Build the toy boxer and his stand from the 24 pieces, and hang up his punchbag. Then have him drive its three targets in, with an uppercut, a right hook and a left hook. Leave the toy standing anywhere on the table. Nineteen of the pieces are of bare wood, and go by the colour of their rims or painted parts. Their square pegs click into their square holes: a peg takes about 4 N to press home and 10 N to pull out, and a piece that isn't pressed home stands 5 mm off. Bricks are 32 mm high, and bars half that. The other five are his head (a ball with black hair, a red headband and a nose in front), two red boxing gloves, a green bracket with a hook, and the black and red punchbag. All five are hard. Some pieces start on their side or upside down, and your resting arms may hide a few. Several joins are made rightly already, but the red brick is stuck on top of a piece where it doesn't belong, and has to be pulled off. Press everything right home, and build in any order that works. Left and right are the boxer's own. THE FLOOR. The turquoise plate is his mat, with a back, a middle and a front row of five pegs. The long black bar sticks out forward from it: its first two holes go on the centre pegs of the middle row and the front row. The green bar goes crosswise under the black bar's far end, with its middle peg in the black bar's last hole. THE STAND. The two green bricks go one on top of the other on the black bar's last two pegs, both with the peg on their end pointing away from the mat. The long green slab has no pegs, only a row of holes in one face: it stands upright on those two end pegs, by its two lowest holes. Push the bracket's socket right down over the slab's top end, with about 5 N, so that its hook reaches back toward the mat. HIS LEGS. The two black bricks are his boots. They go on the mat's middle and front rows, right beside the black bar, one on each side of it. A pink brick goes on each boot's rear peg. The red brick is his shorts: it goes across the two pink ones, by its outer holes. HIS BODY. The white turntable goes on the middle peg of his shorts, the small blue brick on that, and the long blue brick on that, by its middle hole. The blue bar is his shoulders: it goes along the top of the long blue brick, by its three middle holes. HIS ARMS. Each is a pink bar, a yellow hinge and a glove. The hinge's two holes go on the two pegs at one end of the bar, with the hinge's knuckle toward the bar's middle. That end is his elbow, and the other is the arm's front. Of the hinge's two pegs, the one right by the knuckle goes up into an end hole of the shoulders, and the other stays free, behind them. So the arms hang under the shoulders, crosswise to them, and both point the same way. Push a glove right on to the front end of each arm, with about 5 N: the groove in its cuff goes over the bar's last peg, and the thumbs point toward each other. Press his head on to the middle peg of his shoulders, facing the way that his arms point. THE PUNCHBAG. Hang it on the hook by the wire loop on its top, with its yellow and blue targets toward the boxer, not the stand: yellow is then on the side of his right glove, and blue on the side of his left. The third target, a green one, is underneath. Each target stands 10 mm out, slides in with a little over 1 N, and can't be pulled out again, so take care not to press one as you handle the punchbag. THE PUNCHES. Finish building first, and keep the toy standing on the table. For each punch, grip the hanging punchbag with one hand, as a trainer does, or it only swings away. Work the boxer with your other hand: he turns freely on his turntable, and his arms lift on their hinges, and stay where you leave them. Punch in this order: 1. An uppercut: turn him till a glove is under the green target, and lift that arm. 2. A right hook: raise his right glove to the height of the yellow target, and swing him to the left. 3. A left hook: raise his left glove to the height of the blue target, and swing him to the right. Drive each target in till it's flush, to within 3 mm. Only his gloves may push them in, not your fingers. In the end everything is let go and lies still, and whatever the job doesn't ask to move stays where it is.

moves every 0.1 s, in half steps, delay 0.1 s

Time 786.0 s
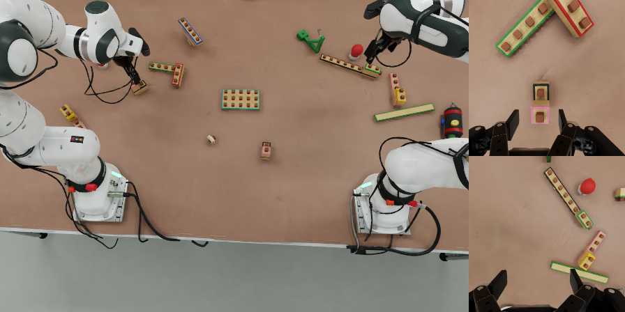C570 R621719418504600499587497550089e636620304 L396767433500600500559500419060e375621349

R490480508500502508500
R492486506
R494494502
R496500502
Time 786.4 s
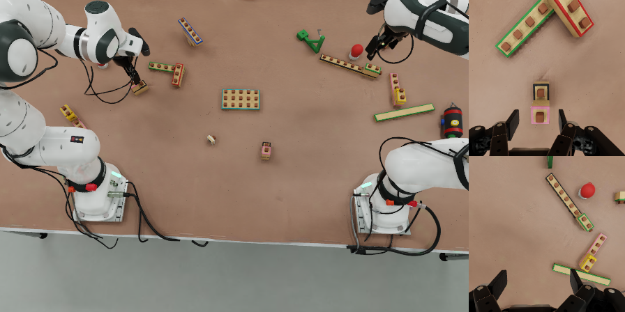C570 R620715419500600501587500549089e637620304 L396767433500600500559500419060e375621349

R496504500
R496506500
R498506502
R500506502
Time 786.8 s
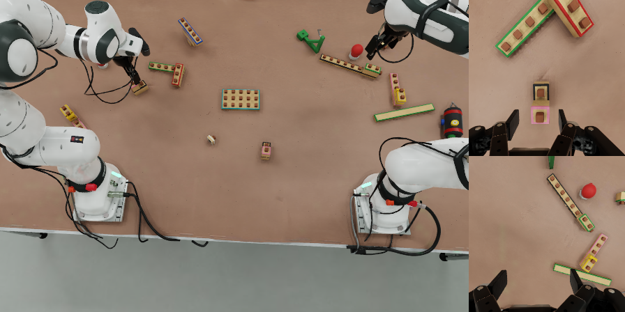C570 R620715419500600500587500549089e637620304 L396767433500600500559500419060e375621349

R500506502
R500506502
R500506502
R500506502
R500504502
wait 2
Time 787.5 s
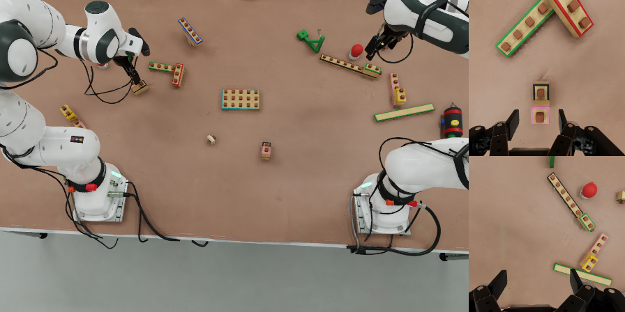C570 R620716419500600500587501549089e637620304 L396767433500600500559500419060e375621349

hold
R500498504
R500498504
R500498504 L502508502
R500498504 L502518502
L504536502
L504556504502498500500
L502572502
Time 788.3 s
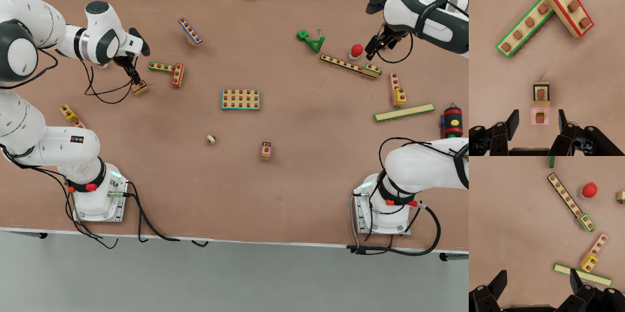C570 R620716419500600500587501549089e637620304 L396768433500600501558501419060e375622350

L502582500
L500576498
L496568500
L494552502498496500492
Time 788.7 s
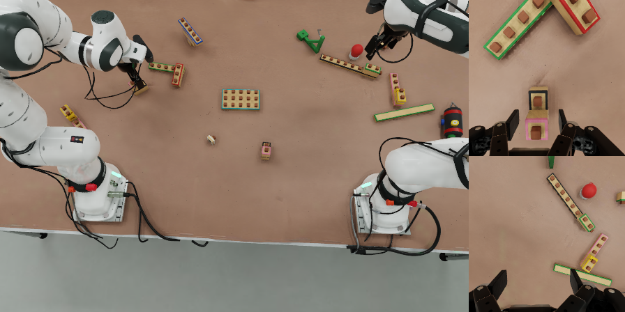C570 R620716420500600500587500549089e637620304 L397776433500600501557501418060e375624357

L494538504498496500492
L494524506500494500493
L496516510
L496512510
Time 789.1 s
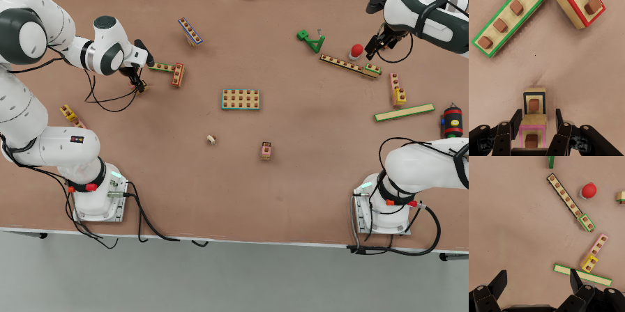C570 R620716420500600500587500549089e637620304 L397781432500600500557500418051e375625361

L496512510
L496514508
L496514508
L498512506
